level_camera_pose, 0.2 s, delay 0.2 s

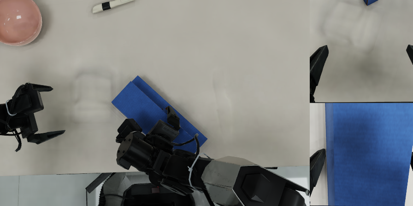R 4 834 100, -6 77 64, 59 -49 64, 103. L -248 781 130, 67 71 22, 32 0 -95, 105. Camera 909, 0 98 19, 100 0 0
R501708275494577564559451564103 L438695282567571522532500405105

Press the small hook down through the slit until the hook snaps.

R499699274486580559562461568070 L438695282567571522532500405106
